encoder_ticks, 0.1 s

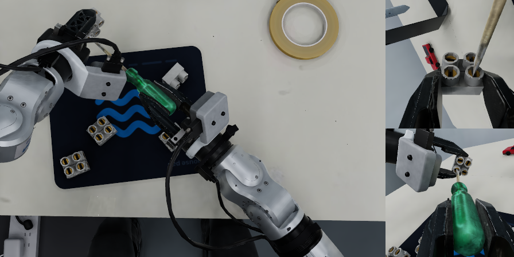R joints -12 -21 33 -19 39 9 2, 281 34 103, 70 72 -2, 67 -66 -35, 23. L joints -98 72 -110 -18 -5 27 -5, 380 129 103, 74 -27 -61, -49 40 -77, 36. Camera 143 4 728, 14 -4 -99, -1 -100 4
1906,1804,2418,1833,2491,2145,2075,23,928,2867,799,1845,1988,2357,1994,36

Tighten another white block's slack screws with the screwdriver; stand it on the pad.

1923,1785,2409,1810,2525,2155,2081,0,926,2871,799,1848,1989,2342,1993,0
